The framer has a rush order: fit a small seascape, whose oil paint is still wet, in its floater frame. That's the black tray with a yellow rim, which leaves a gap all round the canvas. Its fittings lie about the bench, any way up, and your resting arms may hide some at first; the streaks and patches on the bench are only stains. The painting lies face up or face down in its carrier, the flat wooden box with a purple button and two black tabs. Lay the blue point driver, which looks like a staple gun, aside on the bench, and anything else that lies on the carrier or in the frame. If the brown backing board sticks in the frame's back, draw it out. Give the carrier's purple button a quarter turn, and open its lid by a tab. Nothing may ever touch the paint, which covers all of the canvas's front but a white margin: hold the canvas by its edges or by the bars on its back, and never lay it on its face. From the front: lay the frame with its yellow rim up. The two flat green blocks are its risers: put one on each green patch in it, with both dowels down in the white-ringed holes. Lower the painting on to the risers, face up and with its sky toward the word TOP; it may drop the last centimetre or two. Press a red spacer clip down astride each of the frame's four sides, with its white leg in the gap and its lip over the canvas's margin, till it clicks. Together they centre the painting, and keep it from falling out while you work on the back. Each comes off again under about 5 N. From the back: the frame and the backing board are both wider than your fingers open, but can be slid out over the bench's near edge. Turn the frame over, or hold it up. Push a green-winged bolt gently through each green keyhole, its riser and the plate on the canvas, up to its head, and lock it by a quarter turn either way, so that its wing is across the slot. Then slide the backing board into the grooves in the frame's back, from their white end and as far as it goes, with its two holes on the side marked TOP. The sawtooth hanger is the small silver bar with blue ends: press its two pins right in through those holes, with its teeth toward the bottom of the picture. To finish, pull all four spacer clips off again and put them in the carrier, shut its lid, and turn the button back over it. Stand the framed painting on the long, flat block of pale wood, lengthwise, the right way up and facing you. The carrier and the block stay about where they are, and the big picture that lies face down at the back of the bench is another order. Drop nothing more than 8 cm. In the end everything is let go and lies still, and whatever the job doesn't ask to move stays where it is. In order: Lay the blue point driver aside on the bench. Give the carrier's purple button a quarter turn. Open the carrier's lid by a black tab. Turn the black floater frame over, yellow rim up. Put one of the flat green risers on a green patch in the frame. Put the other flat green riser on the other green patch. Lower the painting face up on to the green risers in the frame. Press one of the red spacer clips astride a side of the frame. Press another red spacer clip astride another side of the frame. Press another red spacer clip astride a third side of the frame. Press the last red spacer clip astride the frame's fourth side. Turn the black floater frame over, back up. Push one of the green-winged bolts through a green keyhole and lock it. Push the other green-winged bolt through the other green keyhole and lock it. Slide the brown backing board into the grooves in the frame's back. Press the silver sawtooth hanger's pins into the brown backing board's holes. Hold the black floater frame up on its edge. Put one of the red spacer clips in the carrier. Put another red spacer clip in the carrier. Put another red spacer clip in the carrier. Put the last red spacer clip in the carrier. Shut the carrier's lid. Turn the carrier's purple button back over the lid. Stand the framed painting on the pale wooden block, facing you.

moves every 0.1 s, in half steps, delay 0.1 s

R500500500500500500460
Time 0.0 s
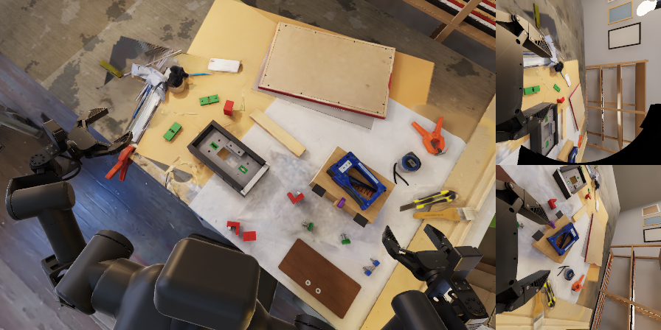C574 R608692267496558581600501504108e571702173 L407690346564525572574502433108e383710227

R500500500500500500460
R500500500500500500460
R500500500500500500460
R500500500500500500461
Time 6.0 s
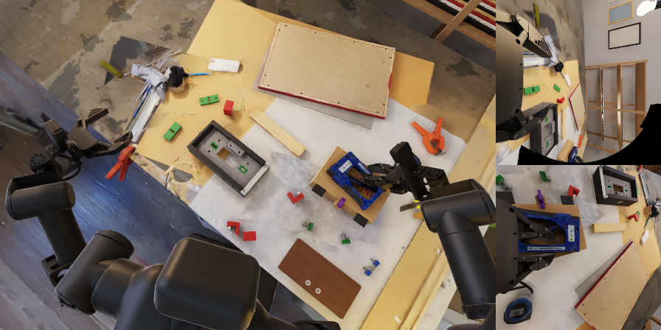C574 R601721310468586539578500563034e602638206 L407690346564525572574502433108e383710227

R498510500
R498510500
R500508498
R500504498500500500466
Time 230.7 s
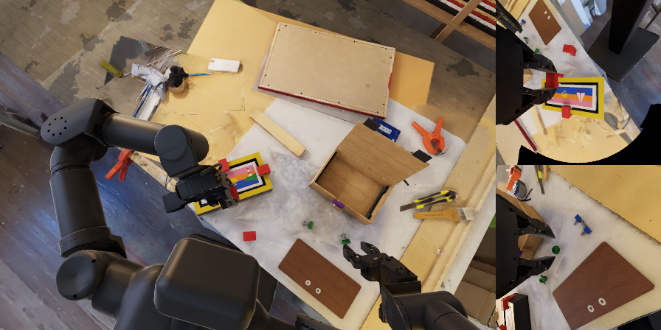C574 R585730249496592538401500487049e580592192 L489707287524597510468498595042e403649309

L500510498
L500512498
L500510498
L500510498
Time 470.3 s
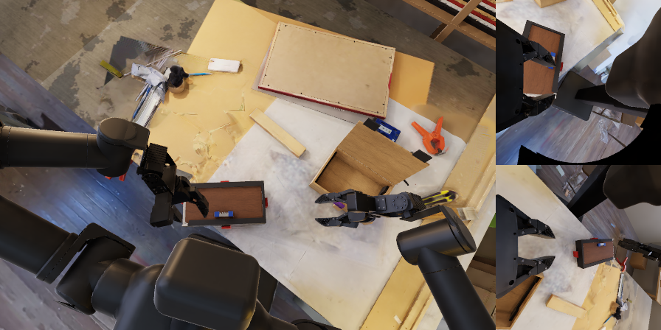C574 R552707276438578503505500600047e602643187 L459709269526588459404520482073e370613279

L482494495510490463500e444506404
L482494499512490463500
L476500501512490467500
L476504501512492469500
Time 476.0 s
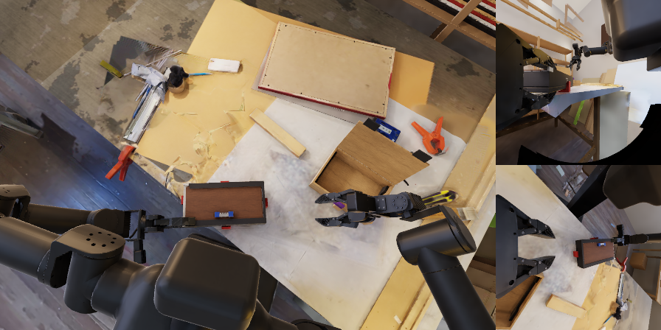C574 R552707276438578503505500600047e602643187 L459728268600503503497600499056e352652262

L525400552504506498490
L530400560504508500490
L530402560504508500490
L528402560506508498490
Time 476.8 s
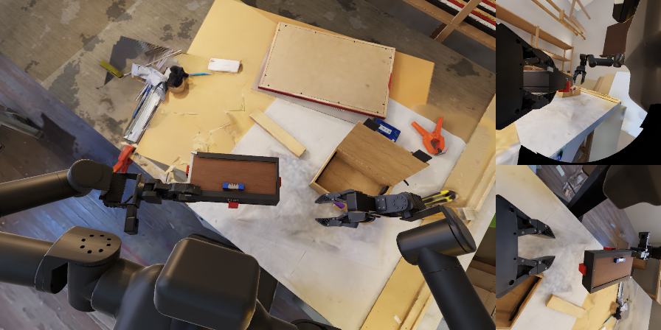C574 R552707276438578503505500600047e602643187 L467699286600507495492594468056e351641260

L500496498398494502490
L500494498398494502490
L500494498398494502490
L500492496398494502490
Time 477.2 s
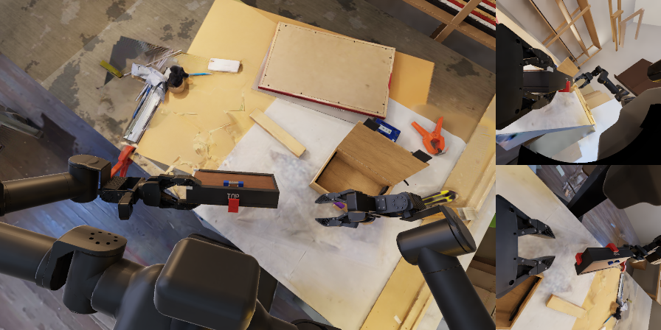C574 R552707276438578503505500600047e602643187 L467700287600507495492544411056e352643263

L502490492398496502490
L502490492398496502490
L504488492398494502490
L504486492398496502490e515438519
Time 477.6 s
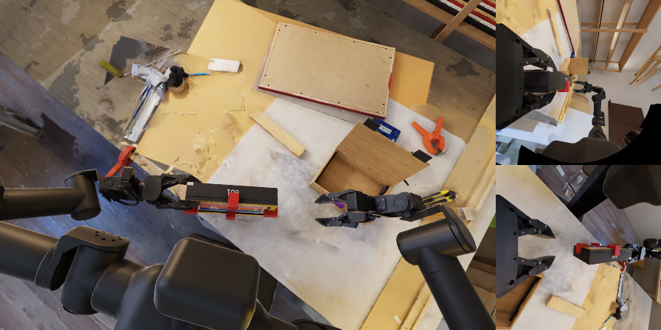C574 R552707276438578503505500600047e602643187 L466700287600506495497477403056e353639264

L505486490400498502490e523436525
L507492488400498504490
L507488490400498504490
L506484494402498502490
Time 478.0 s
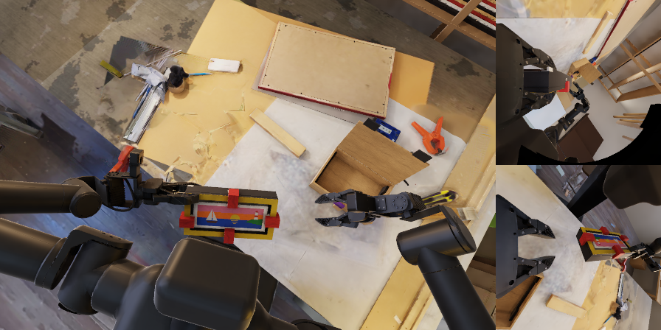C574 R552707276438578503505500600047e602643187 L466701286600506496503414449056e356628267

L506484494402496502490
L515502523446502503490e508520529
L525518548490510501490e498560526
L520512541
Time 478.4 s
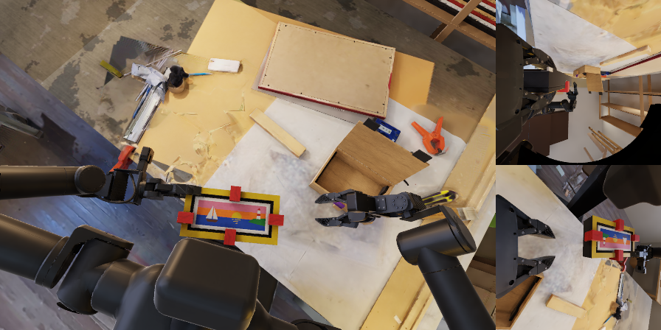C574 R552707276438578503505500600047e602643187 L469703290599508491508400499056e357631270

L522506539502504498490
L527516550500506502490
L530516564502506500490
L530512568502506498490
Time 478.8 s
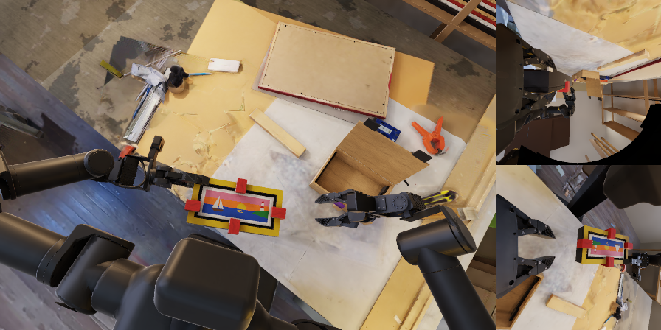C574 R552707276438578503505500600047e602643187 L473710298598513486513401499056e357652271

L532504574502506494490
L535500576504506494490
L532510568504506498490
L528516560502506498490
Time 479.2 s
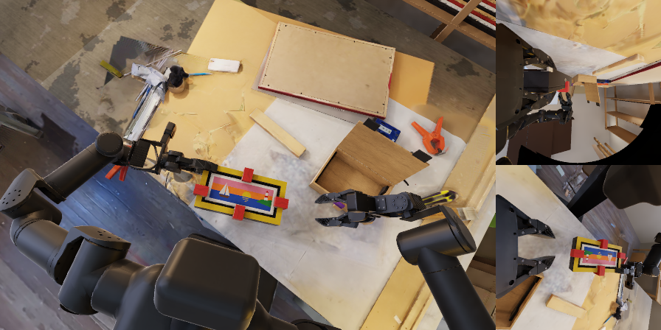C574 R552707276438578503505500600047e602643187 L478716311597515481515401497056e366680272

L525514550500506498490
L520502537
L513502521
L508508508
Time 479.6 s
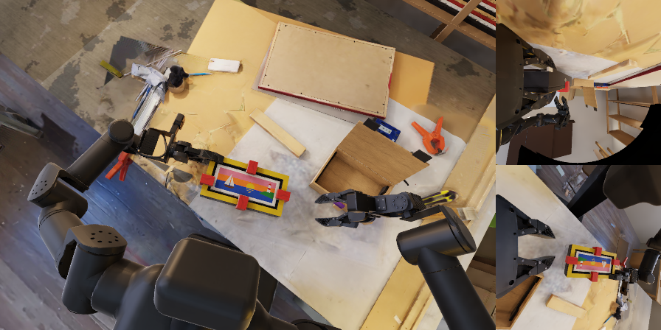C574 R552707276438578503505500600047e602643187 L481722318596516479516401496056e374686278

L504510502
L504502502
L506500502
L506498502
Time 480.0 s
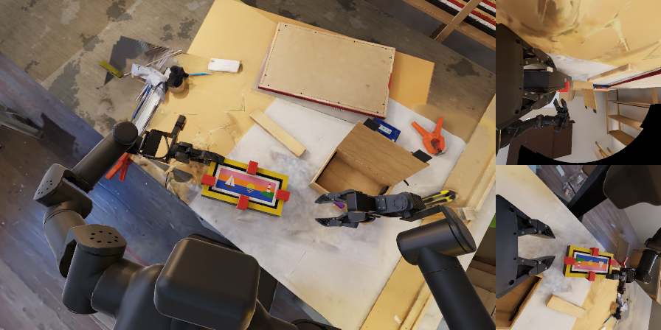C574 R552707276438578503505500600047e602643187 L481726318596515478515401497056e376688278

L504500502
L502502502e500492508
L502504500e500492508
L498506500
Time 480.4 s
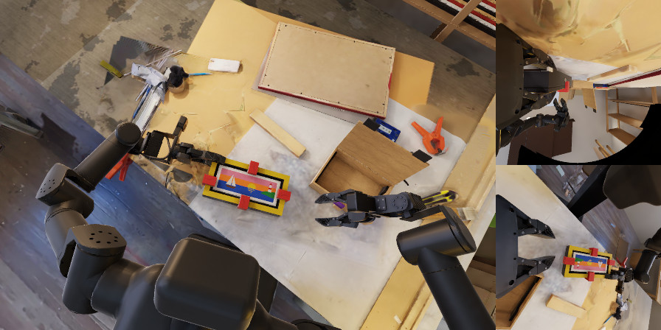C574 R552707276438578503505500600047e602643187 L482727318597514478513401497056e377688279

L498506502
L498504502
hold
hold
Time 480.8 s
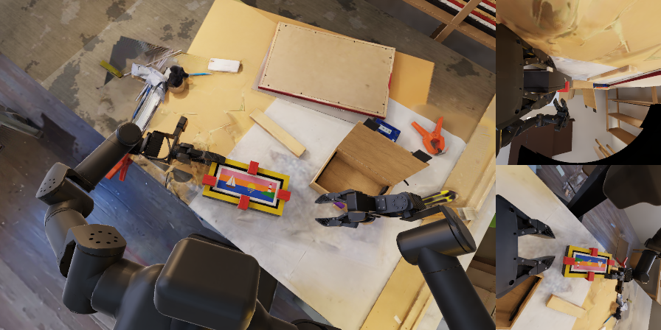C574 R552707276438578503505500600047e602642189 L482727318597513478513401497056e377688279

hold
R494500508500502498500e500496506
R476498527498506498500e502488526
R453494547498508498500e503474554
R434498560496508494500e499462576
R426508560493510488500e492452594
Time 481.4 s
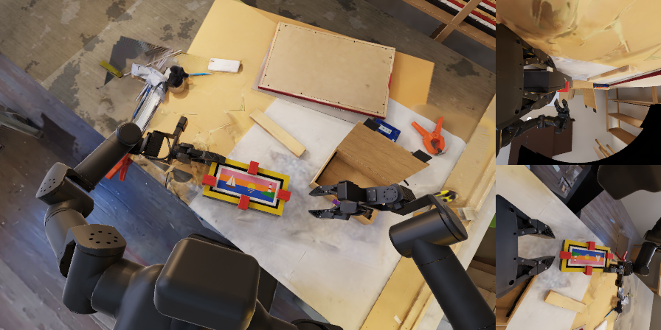C574 R544707285440580506512502599047e602637198 L482727318597513478513401497056e377688279

R425518552493510480500e482446603
R432530538492510471500e470440606
R445542517490508465500e460440606
R466546500492504459500e450442597
